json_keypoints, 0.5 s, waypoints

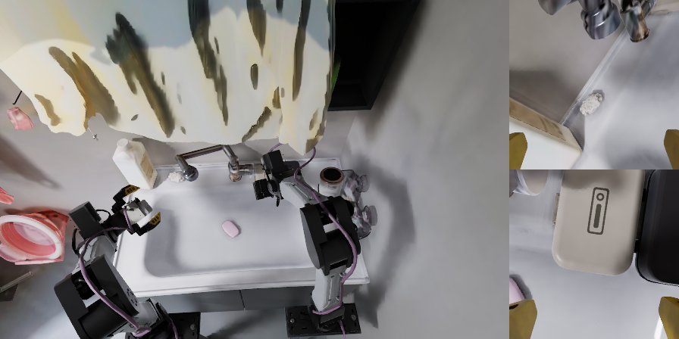R 420 -118 61, 44 8 -90, 19 -98 1, 81. L 341 284 150, 77 -55 -34, -63 -56 -53, 94. Camera -92 -38 985, 54 -2 -84, -5 -100 -1
{"right": {"points": [367.4, -127.8, 168.9, 410.2, -68.5, 61.1, 429.4, -168.1, 61.7]}, "left": {"points": [249.1, 349.5, 191.0, 305.0, 252.2, 120.1, 377.1, 316.0, 180.5]}}

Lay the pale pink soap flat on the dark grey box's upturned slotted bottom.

{"right": {"points": [292.0, -34.8, 49.8, 308.5, 38.4, -56.2, 367.8, -41.4, -55.4]}, "left": {"points": [249.0, 349.3, 190.8, 304.8, 251.8, 119.7, 377.3, 316.0, 180.5]}}
